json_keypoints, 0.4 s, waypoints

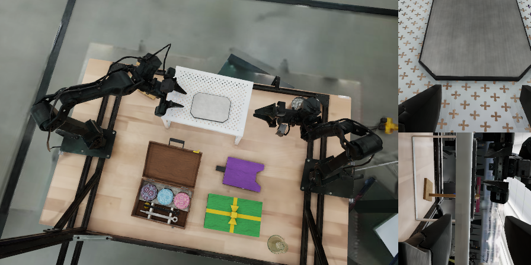R 188 -169 162, -5 100 -5, 0 5 100, 34. L 187 124 190, -2 -84 -54, -100 3 0, 50. Camera -198 -5 1147, 27 4 -96, 16 -99 0
{"right": {"points": [194.2, -288.9, 168.0, 188.3, -170.6, 134.8, 188.4, -167.8, 188.5]}, "left": {"points": [189.4, 224.6, 254.7, 151.7, 124.7, 189.7, 221.4, 122.8, 189.6]}}

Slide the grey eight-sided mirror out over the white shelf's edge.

{"right": {"points": [193.9, -278.7, 160.4, 187.5, -159.2, 131.8, 187.8, -158.4, 185.5]}, "left": {"points": [188.4, 205.1, 231.3, 150.6, 105.3, 166.2, 220.4, 103.3, 166.2]}}
